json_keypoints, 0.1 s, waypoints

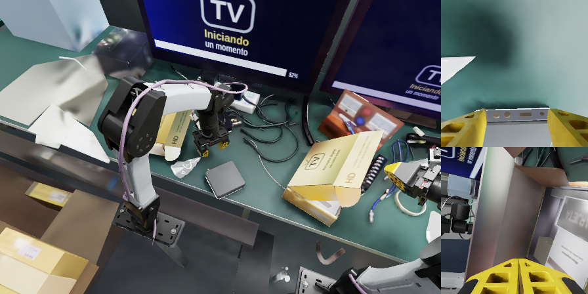R 293 -302 218, 47 80 -38, 11 -48 -87, 0. L 288 179 63, -7 -10 -99, 74 -67 2, 49. Camera -123 -3 750, 52 20 -83, 35 -94 0
{"right": {"points": [236.9, -397.6, 263.4, 291.7, -296.9, 226.7, 293.9, -306.4, 209.3]}, "left": {"points": [296.0, 190.7, 181.8, 313.7, 155.4, 63.4, 262.5, 201.7, 62.0]}}

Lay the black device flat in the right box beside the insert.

{"right": {"points": [236.6, -397.3, 263.1, 291.6, -296.6, 226.5, 293.8, -306.1, 209.0]}, "left": {"points": [295.8, 184.2, 181.6, 306.2, 145.8, 63.1, 254.8, 192.8, 63.9]}}
